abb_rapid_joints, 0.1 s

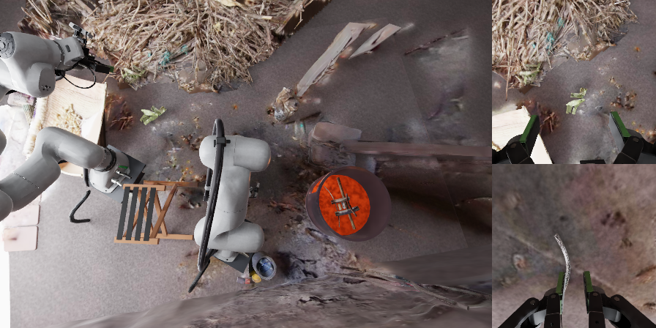R joints 22 39 1 -171 2 206 96, 195 -278 49, -6 -2 -100, -95 -29 7, 28. L joints 4 -63 6 -161 2 127 10, 353 412 561, 50 0 -87, -1 -100 -1, 91. Camera 91 -384 1424, 19 10 -98, 47 -88 0
T_ROB_R: MoveAbsJ [21.5,39.1,1.4,-170.6,1.6,206.1,95.9], vmax, fine, tool0;
T_ROB_R: g_MoveTo 28.0;
T_ROB_L: MoveAbsJ [4.2,-62.8,5.7,-160.6,1.8,127.5,10.2], vmax, fine, tool0;
T_ROB_L: g_MoveTo 90.8;

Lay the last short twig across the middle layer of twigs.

T_ROB_R: MoveAbsJ [21.4,41.0,1.6,-169.4,2.0,207.7,97.1], vmax, fine, tool0;
T_ROB_R: g_MoveTo 28.4;
